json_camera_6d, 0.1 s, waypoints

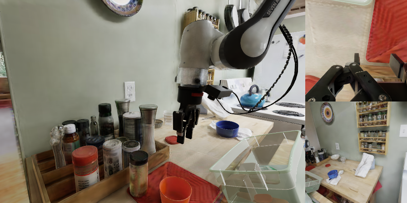R 104 117 474, -8 99 14, -63 6 -77, 53. Camera 310, 1 -98 -19
{"arm": {"position": [0.104, 0.117, 0.474], "rotation": [0.770, 0.149, -0.620, -0.633, 0.059, -0.772], "gripper": 0.053}}

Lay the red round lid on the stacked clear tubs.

{"arm": {"position": [0.118, 0.108, 0.505], "rotation": [0.705, 0.210, -0.677, -0.701, 0.062, -0.711], "gripper": 0.084}}
